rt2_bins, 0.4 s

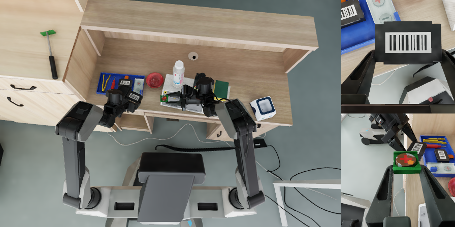R 410 -10 206, 2 99 -13, 100 -2 1, 30. L 445 171 110, 65 -34 -68, -43 -90 4, 76. Camera 54 -10 1018, 33 -1 -94, 0 -100 1

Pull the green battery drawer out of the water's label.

0 133 153 108 138 128 133 255 136 152 98 135 131 181 171
